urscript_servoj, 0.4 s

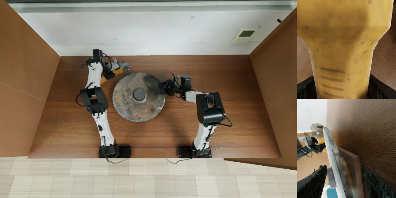R joints 7 120 59 21 -52 60, 439 -60 60, 37 83 -41, -22 -34 -91, 61. L joints 10 141 128 -60 10 66, 544 320 70, 32 -11 -94, -81 -55 -21, 61. Camera 10 31 897, 37 1 -93, 0 -100 -1
servoj([0.1196, 2.0890, 1.0268, 0.3681, -0.9003, 1.0545]) # right
rq_move(90) # right
servoj([0.1668, 2.4549, 2.2349, -1.0466, 0.1666, 1.1600]) # left
rq_move(91) # left

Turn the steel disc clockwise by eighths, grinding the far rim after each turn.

servoj([0.1160, 2.0989, 1.0277, 0.3776, -0.9639, 0.9673]) # right
rq_move(87) # right
servoj([0.1659, 2.4630, 2.2398, -1.0543, 0.1671, 1.1621]) # left
rq_move(202) # left
